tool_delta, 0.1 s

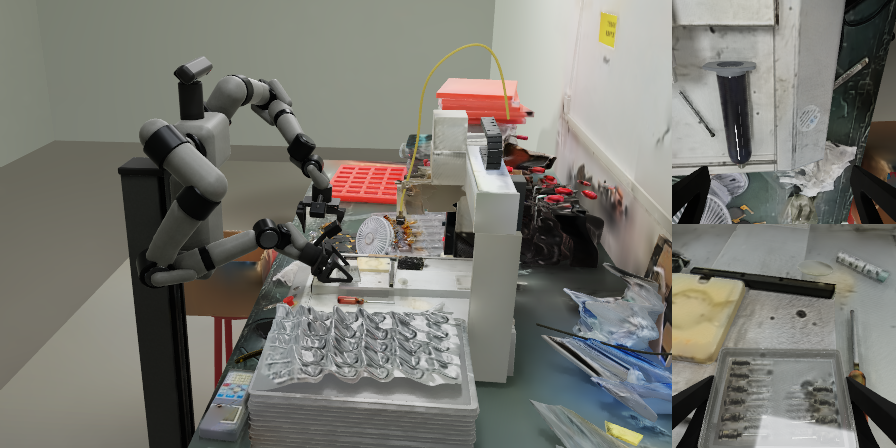R 28 765 1728, 87 49 5, 6 -1 -100, 81. L -45 728 1941, -5 100 0, -99 -5 10, 89. Camera 972, 0 34 94, 100 0 0

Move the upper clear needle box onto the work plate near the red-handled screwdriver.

R498500500500500500459 L500500500500500500499
